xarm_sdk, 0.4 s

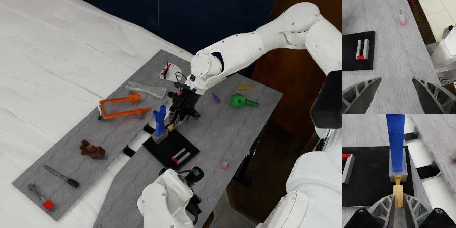R 465 -87 174, 15 59 -79, 97 -24 0, 14. L 276 129 239, 4 -50 -87, -95 24 -19, 50. Camera 108 450 1038, 36 -52 -78, -82 -57 0
right.set_servo_cartesian([465.2, -87.3, 173.6, 179.8, -37.5, 76.5])
right.set_gripper_position(143)
left.set_servo_cartesian([276.0, 128.6, 238.8, -167.9, -27.8, -109.9])
left.set_gripper_position(518)

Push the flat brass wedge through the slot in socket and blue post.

right.set_servo_cartesian([465.3, -77.7, 173.7, 179.8, -37.8, 76.8])
right.set_gripper_position(0)
left.set_servo_cartesian([275.9, 128.6, 238.7, -167.9, -27.8, -109.8])
left.set_gripper_position(515)
